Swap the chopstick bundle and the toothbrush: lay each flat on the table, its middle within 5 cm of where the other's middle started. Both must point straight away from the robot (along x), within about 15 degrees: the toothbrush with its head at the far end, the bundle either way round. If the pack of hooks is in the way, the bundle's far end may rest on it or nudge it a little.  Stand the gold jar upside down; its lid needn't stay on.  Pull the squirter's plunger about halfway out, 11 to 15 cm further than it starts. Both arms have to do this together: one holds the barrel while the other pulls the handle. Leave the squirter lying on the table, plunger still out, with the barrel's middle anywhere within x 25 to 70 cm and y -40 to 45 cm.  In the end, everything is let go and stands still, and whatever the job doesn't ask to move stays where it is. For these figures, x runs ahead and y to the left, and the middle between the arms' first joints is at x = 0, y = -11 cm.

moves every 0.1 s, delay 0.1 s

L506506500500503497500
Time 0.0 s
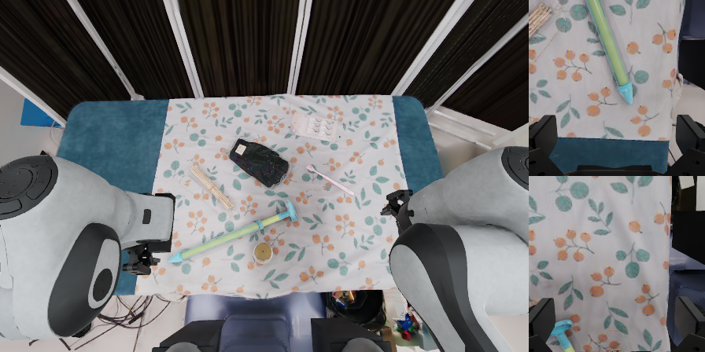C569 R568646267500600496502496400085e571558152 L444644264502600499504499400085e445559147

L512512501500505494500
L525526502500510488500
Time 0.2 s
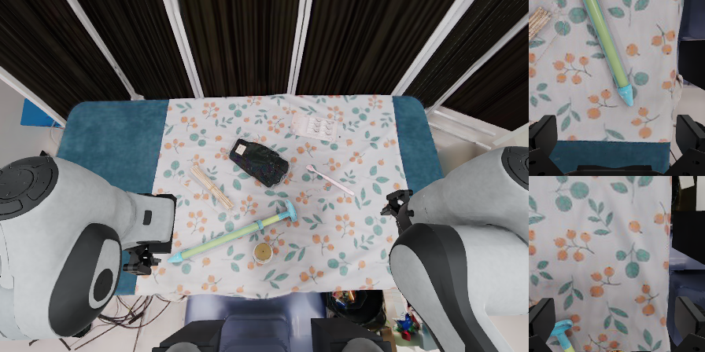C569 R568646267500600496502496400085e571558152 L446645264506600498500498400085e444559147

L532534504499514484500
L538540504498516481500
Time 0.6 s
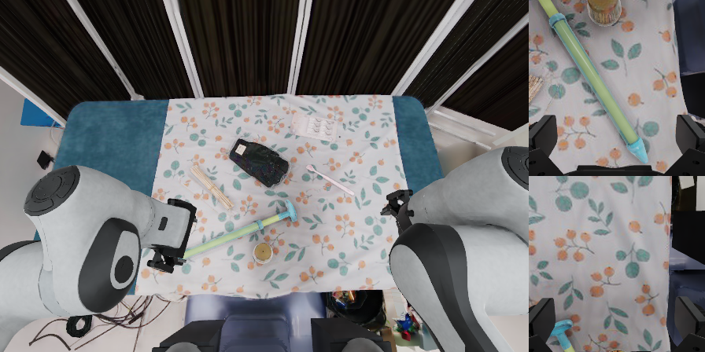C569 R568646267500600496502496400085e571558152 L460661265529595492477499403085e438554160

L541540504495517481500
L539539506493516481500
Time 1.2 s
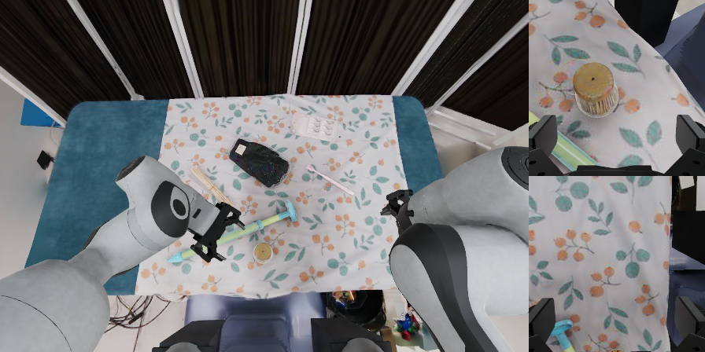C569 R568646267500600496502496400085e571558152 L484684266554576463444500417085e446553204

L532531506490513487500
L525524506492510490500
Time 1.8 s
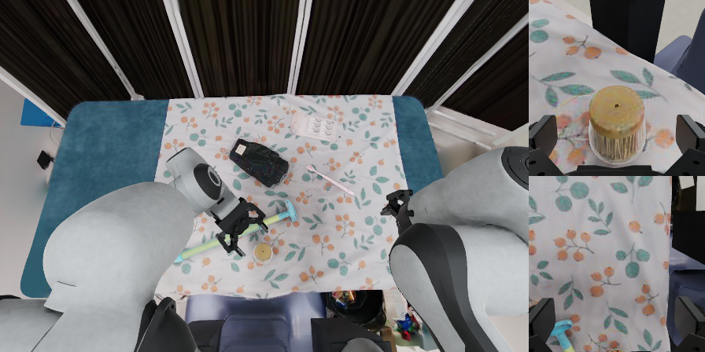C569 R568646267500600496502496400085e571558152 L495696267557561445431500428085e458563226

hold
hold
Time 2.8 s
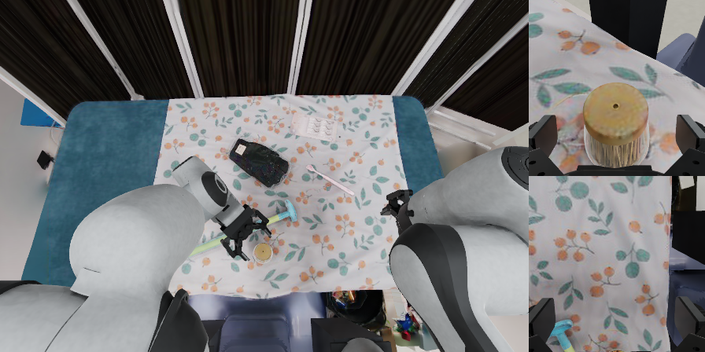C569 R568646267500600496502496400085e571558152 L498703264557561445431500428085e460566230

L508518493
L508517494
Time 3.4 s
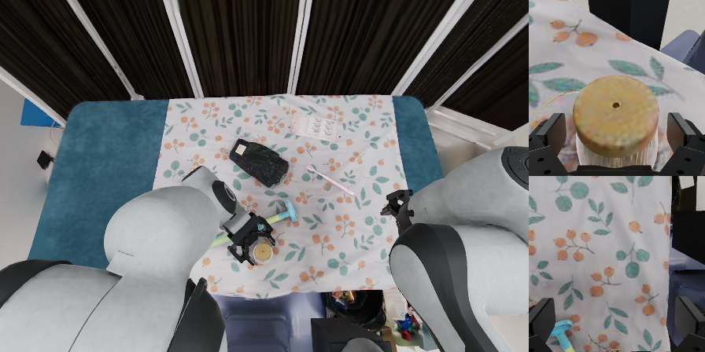C569 R568646267500600496502496400085e571558152 L501709261557562446431500428064e463569232

L499500500500500500460
L499500500500500500460
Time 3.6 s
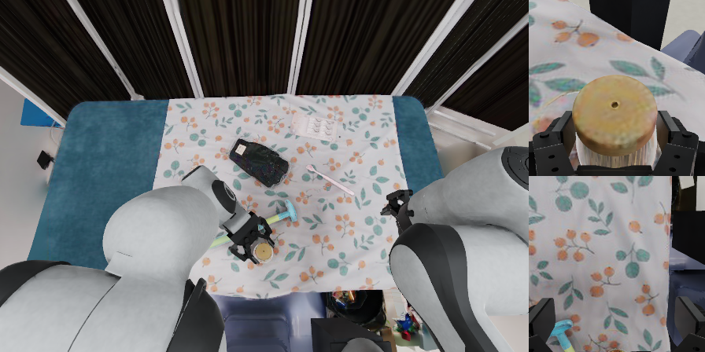C569 R568646267500600496502496400085e571558152 L501709261557561446431500428056e463568232

L499500500500500500460
L499495500503500504460
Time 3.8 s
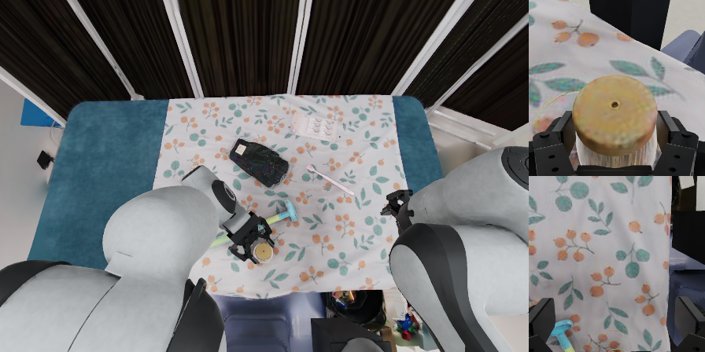C569 R568646267500600496502496400085e571558152 L501709261557561446431500428056e463568232

L499490500506500507490
L500484500512500512490
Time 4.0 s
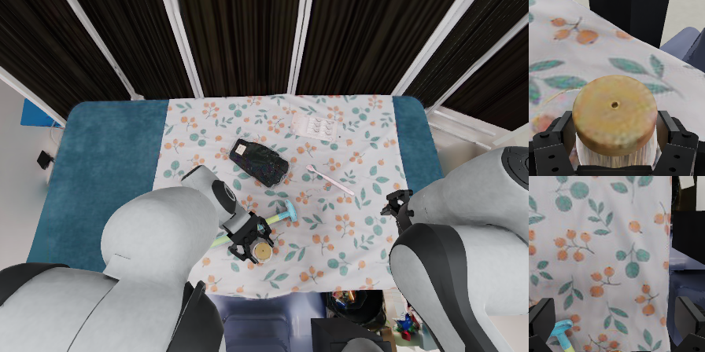C569 R568646267500600496502496400085e571558152 L501708262554566448431500428056e462566228

L501482499514500515490
L499487499516500517490
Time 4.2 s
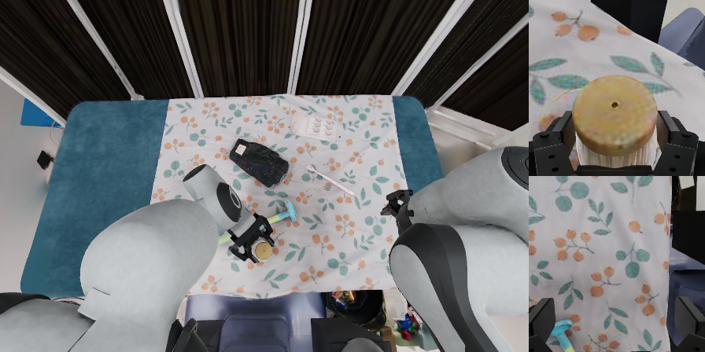C569 R568646267500600496502496400085e571558152 L501704262546577456431500428056e461561220

L500492498516500517490
L498499499517499518490
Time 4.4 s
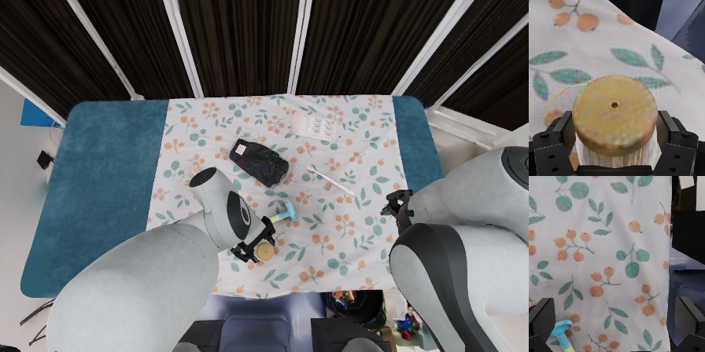C569 R568646267500600496502496400085e571558152 L501703262539584462431500428056e460557214

L499501499517499518490
L499500500517500517490
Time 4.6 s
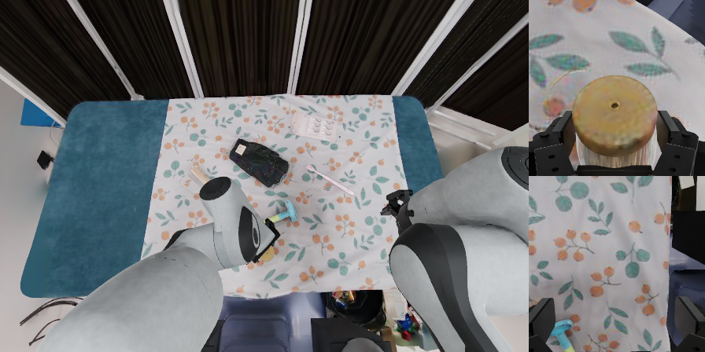C569 R568646267500600496502496400085e571558152 L501703262525594476431500428056e459555207

L498500501516500517490
L497499501515500516490
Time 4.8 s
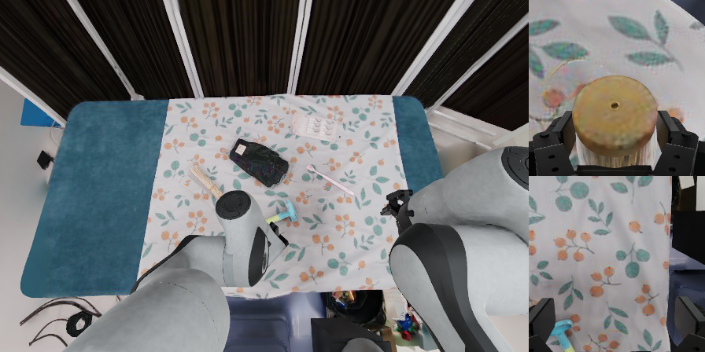C569 R568646267500600496502496400085e571558152 L500703262516597485431500428056e458554204

L498499501515500515490
L498499501514499514490
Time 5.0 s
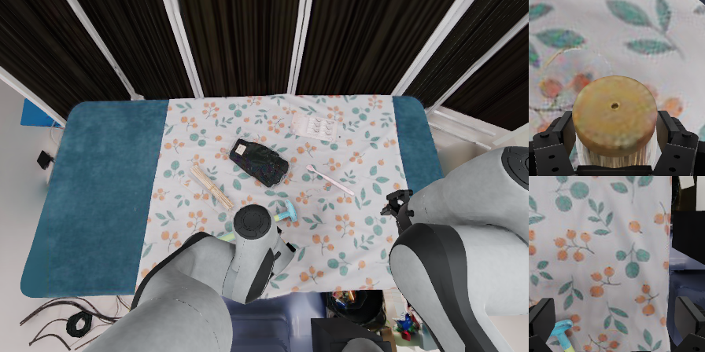C569 R568646267500600496502496400085e571558152 L500703262502600497430500428056e458553202

L498499502513499513490
L499499503514499514490
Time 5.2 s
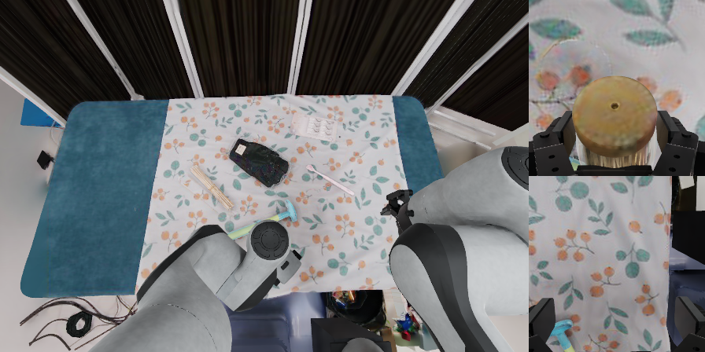C569 R568646267500600496502496400085e571558152 L500703262495600504431500428056e458553202

L499498503515500515490
L500499504517500517490
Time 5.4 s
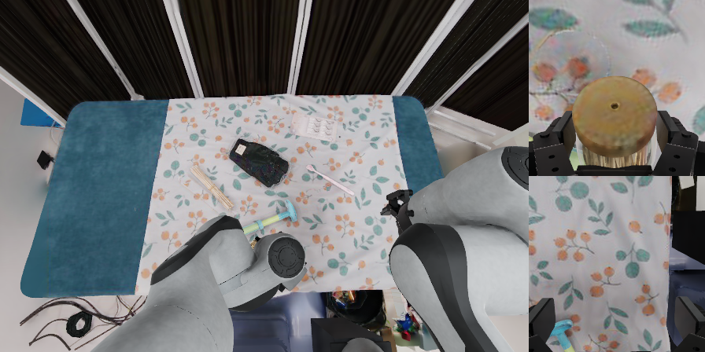C569 R568646267500600496502496400085e571558152 L499703263482597516431499428056e459553202

L501499503518500517490
L501503503517500516490
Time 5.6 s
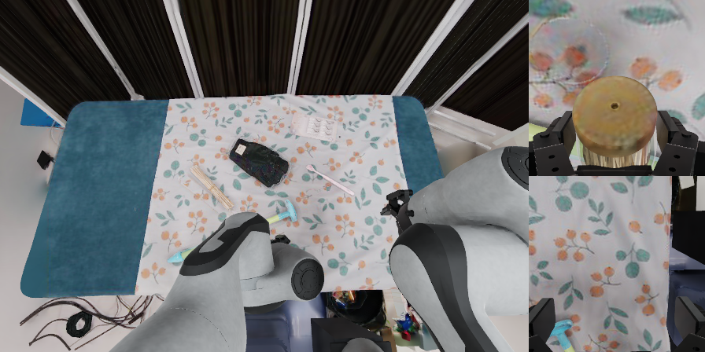C569 R568646267500600496502496400085e571558152 L498703263473593525431499428056e461554202

L501505502516499515490
L500510503514499514490
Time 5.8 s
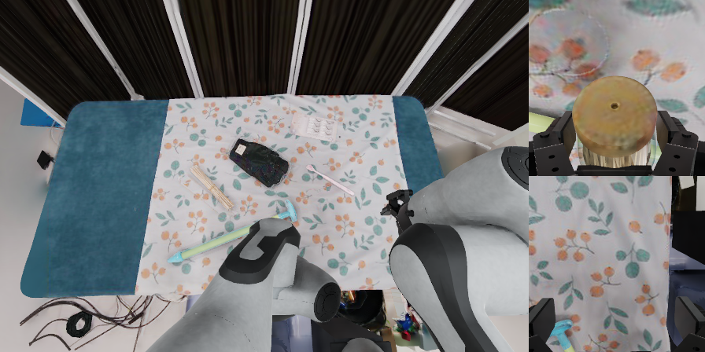C569 R568646267500600496502496400085e571558152 L498703263463586535431499428056e465555203

L502513503514500513490
L503516501509500508490
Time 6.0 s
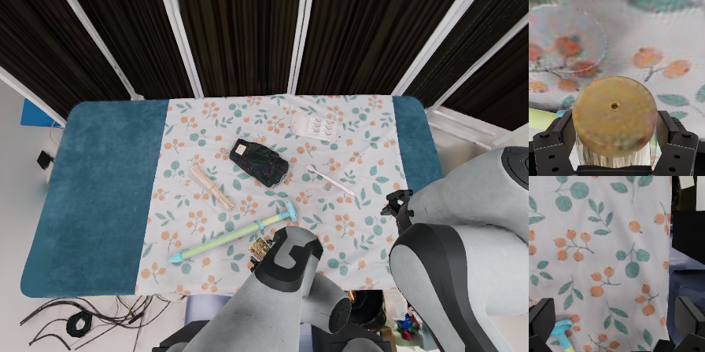C569 R568646267500600496502496400085e571558152 L498706264452576545431499428056e474558205

L502517501505500504490
L501509502
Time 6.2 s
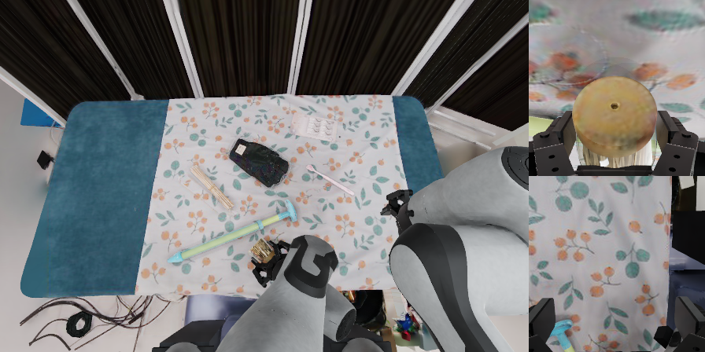C569 R568646267500600496502496400085e571558152 L498710263450572548431500428056e479561207

L500502502
L502499500500500500526
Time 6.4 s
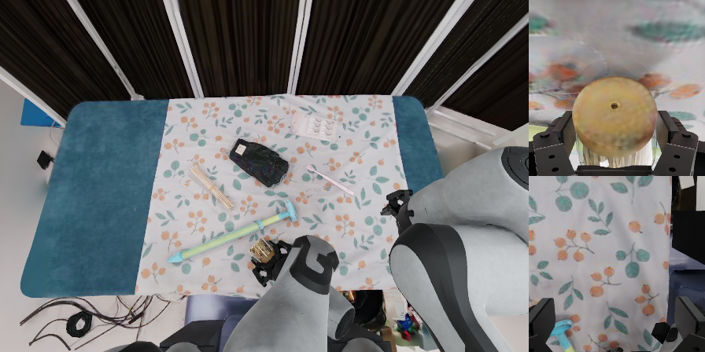C569 R568646267500600496502496400085e571558152 L498711264449572548431500428056e480562208

L501499500500500500526
L501499500500500500526
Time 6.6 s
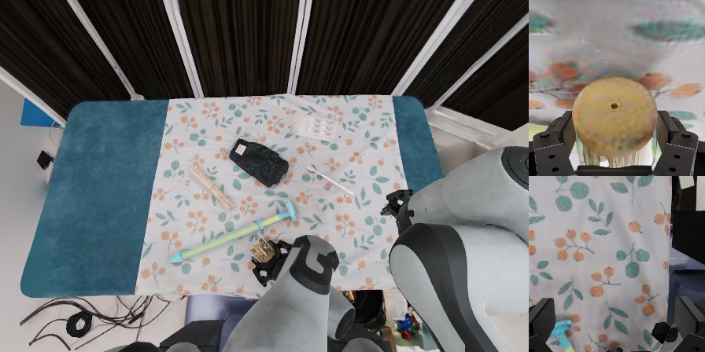C569 R568646267500600496502496400085e571558152 L498711264449572548431500428063e480562208

L501499500500500500519
L501500499497500496511
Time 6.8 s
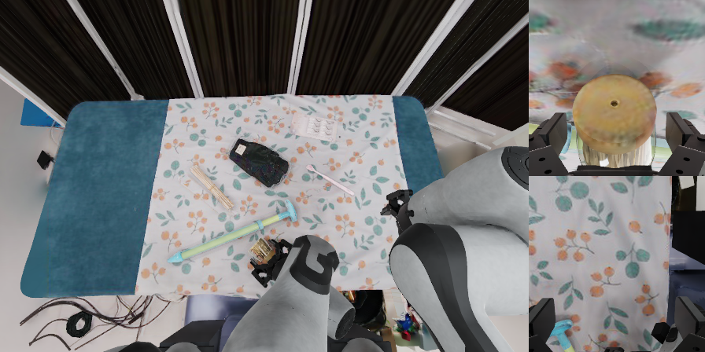C569 R568646267500600496502496400085e571558152 L498710264449572548431500428079e480562208

L501500499493500493500
L499500500488500488500
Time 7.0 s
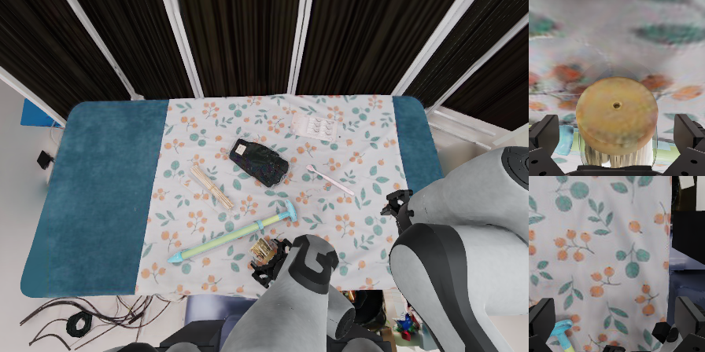C569 R568646267500600496502496400085e571558152 L499711264452574546431500428082e478561208

L498500501485500485500
L499501499483500483500
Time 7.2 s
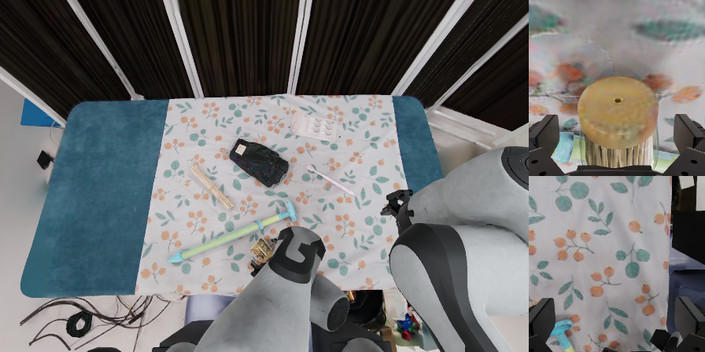C569 R568646267500600496502496400085e571558152 L499711264462585537431500428082e472559208

L499501498483500484500
L500501498484500484500
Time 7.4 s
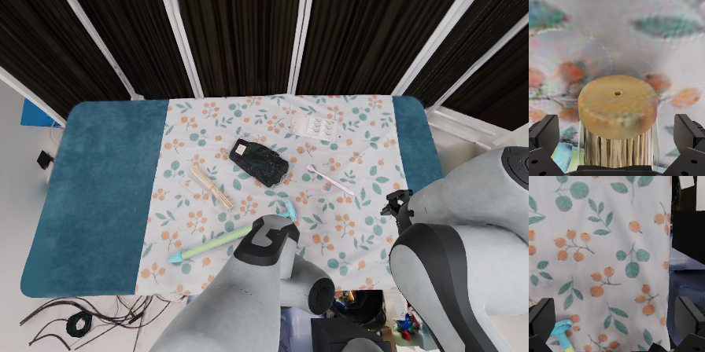C569 R568646267500600496502496400085e571558152 L499711264472592526431500428082e468557209

L501501497484500484500
L500501497485500485500
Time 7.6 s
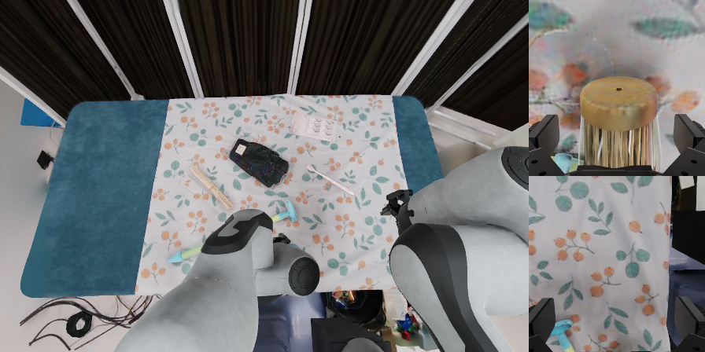C569 R568646267500600496502496400085e571558152 L499711263483597516431500428082e464557210

L501500497487500487500
L502500497489500488500
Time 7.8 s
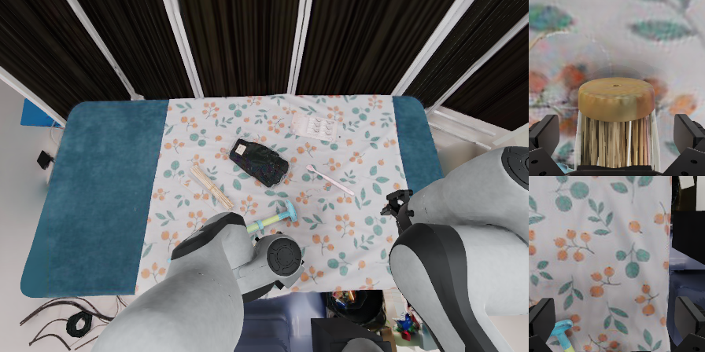C569 R568646267500600496502496400085e571558152 L499711263491599509431500427082e463557210

L503500497489500488500
L502500498487501487500
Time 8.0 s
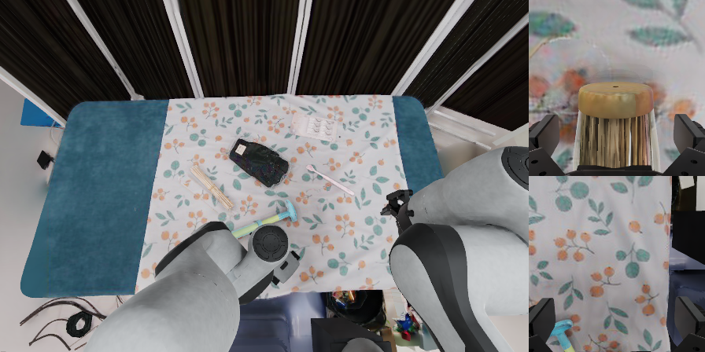C569 R568646267500600496502496400085e571558152 L500711263501600499431500427082e461556211

L502500499486501486500
L504499500485500484500
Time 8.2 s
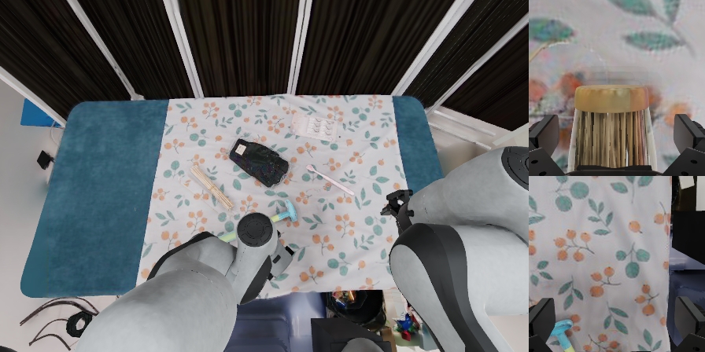C569 R568646267500600496502496400085e571558152 L500711262510599489431499428082e459557213

L504499500484500483500
L503499500483500482500
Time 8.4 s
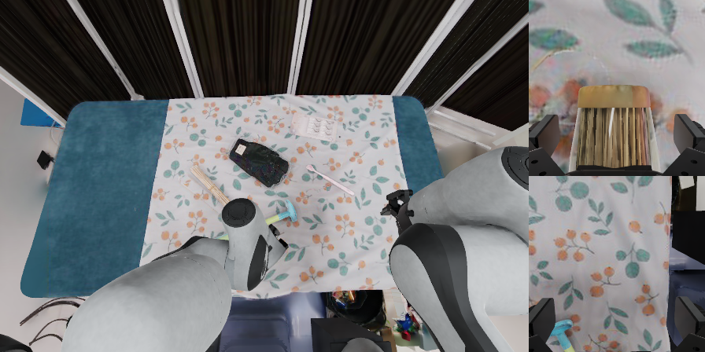C569 R568646267500600496502496400085e571558152 L500711261522595478431499428082e456558216

L503500501484500482500
L502500501484500482500
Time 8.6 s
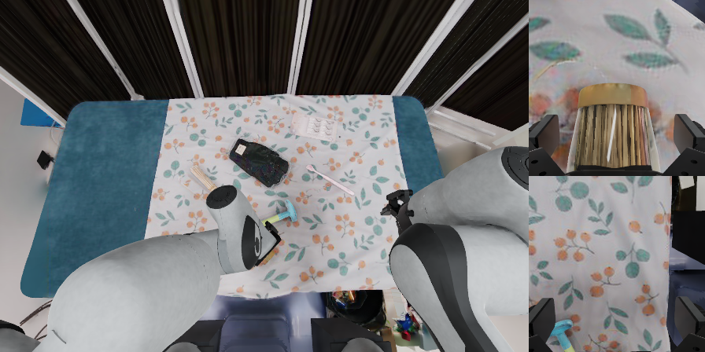C569 R568646267500600496502496400085e571558152 L501711262534588467431499428082e453560221

L502500500485500483500
L501499502488500487500
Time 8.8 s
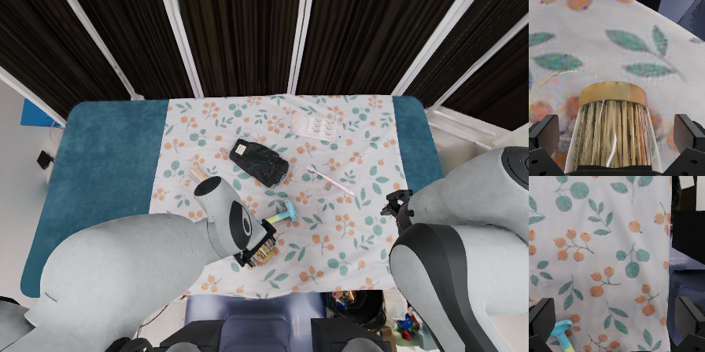C569 R568646267500600496502496400085e571558152 L501711261542581460431500428082e451562225

L500500502491500491500
L501500500496500496500
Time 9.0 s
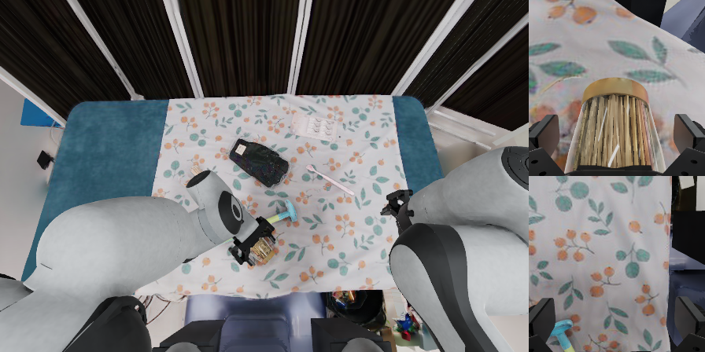C569 R568646267500600496502496400085e571558152 L501711261550573453431500427082e448565230

hold
hold
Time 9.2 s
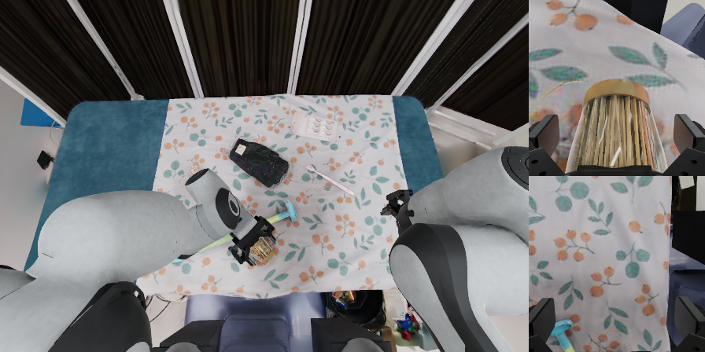C569 R568646267500600496502496400085e571558152 L501711262551572452431500427082e447565231

hold
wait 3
L500500500500500500460
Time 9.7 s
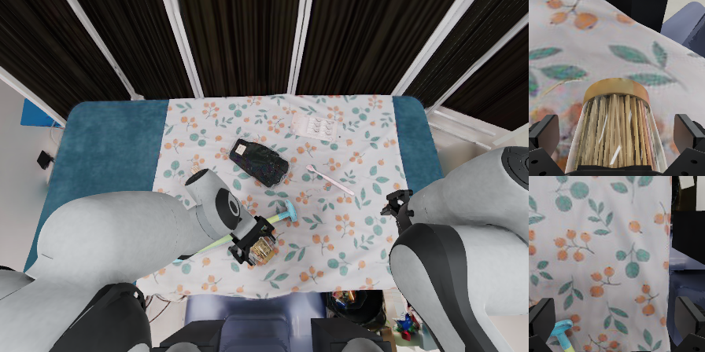C569 R568646267500600496502496400085e571558152 L501711261551572452431500427082e447565231

L500500500500500500460
L500500500500500500460
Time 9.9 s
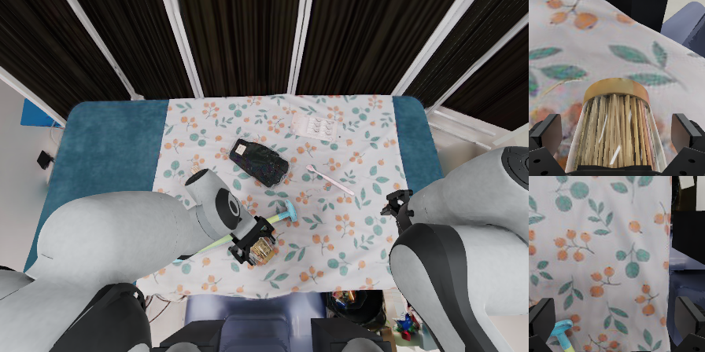C569 R568646267500600496502496400085e571558152 L501711261551572452431500427070e447565231

L500500500500500500460
L500500500500500500460
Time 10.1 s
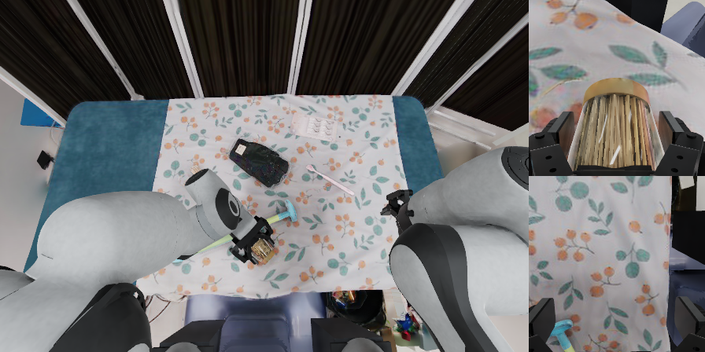C569 R568646267500600496502496400085e571558152 L501711261551572452431500427055e447565231

L500500500500500500460
L500493500503500504460
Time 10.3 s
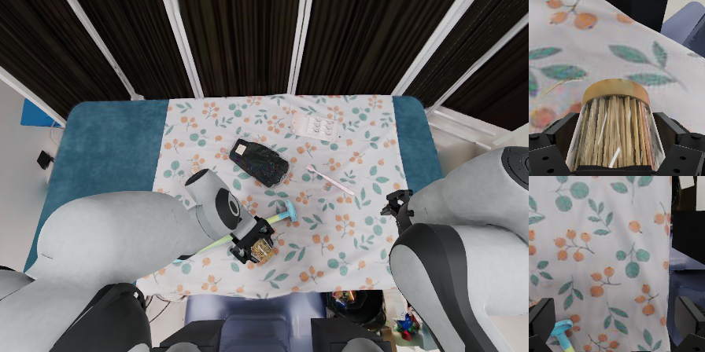C569 R568646267500600496502496400085e571558152 L501711261551572452431500427053e447565231

L499486500507500507460
L500479499513501513460
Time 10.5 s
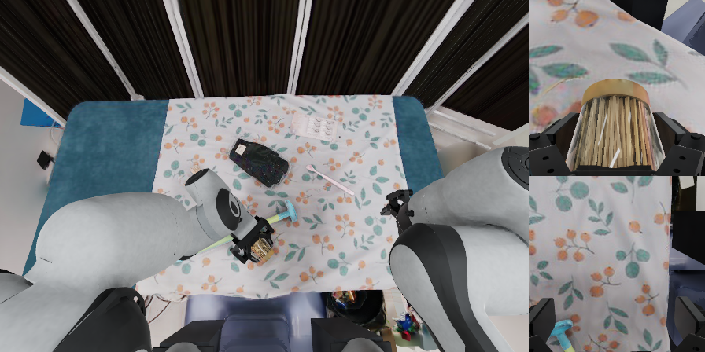C569 R568646267500600496502496400085e571558152 L501708262547576456431500427053e449562226

L499479498516500517490
L499488499517500519490
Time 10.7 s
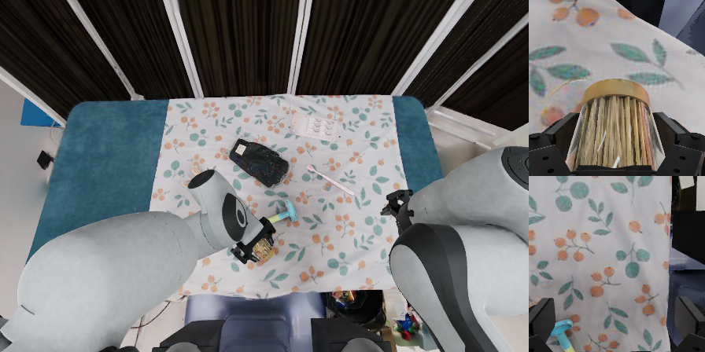C569 R568646267500600496502496400085e571558152 L501704262538586465431501428053e452557216

L498495499517500519490
L497502501517500519490
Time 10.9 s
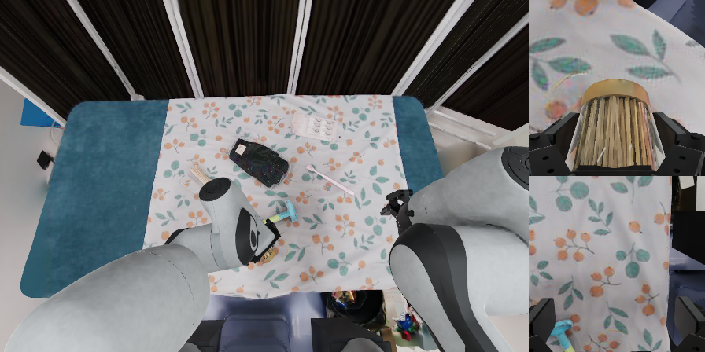C569 R568646267500600496502496400085e571558152 L501702262525594476431500428053e455554208

L497502501518500519490
L498501501516499518490
